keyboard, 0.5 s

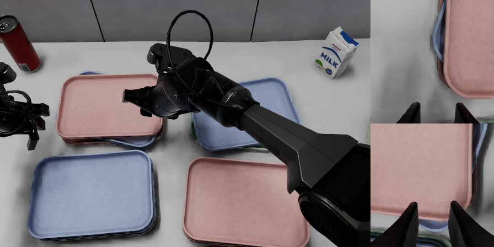R -73 604 384, -36 86 35, 93 36 5, 23. L -312 623 355, 20 94 27, 97 -24 9, 23. Camera 724, -1 87 50, 100 1 0

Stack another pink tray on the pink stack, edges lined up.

R> d2 r3 w39 i1 e1 l1 L> d1 r2 w53 k1 e1
